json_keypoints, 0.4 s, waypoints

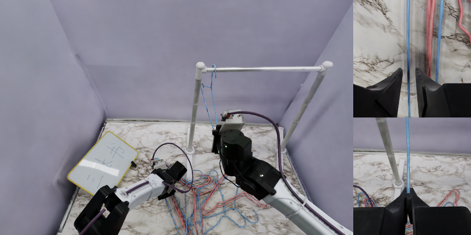R 375 -81 374, 97 6 -22, 6 -100 0, 3. L 288 124 34, 39 18 -90, 41 -91 -1, 23. Camera -47 62 896, 69 1 -72, 3 -100 1
{"right": {"points": [258.1, -87.2, 400.7, 374.3, -69.1, 374.5, 375.6, -92.1, 374.5]}, "left": {"points": [241.4, 102.2, 142.6, 296.8, 104.2, 34.0, 278.9, 143.9, 34.3]}}

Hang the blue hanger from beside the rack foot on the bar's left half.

{"right": {"points": [254.9, -92.9, 395.0, 372.1, -78.3, 371.2, 372.9, -98.2, 371.3]}, "left": {"points": [241.3, 102.0, 142.5, 296.6, 104.6, 34.0, 279.1, 143.5, 34.4]}}
